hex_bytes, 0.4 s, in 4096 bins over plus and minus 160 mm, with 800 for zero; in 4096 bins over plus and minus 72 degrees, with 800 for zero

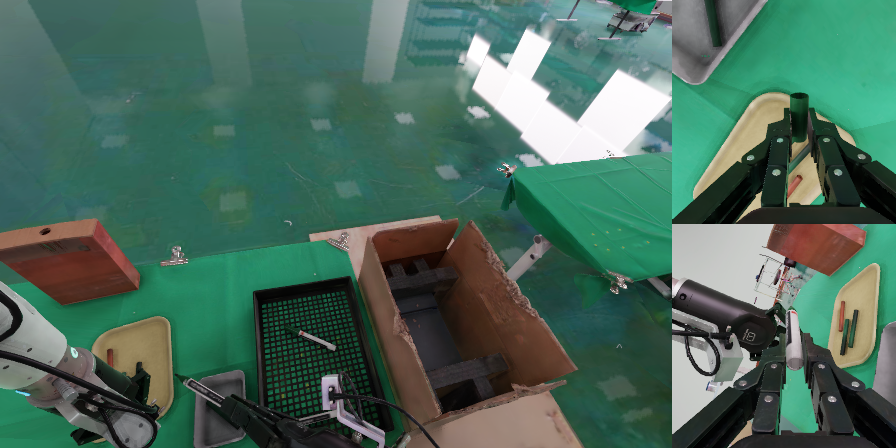R -127 571 95, -91 8 41, 22 92 31, 13. L -313 669 89, 0 100 -5, -54 -4 -84, 13. Camera 778, 6 75 65, 100 -7 0

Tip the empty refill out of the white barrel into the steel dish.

7FD805803800800800FFF84D9A69A47E27D585BFFF
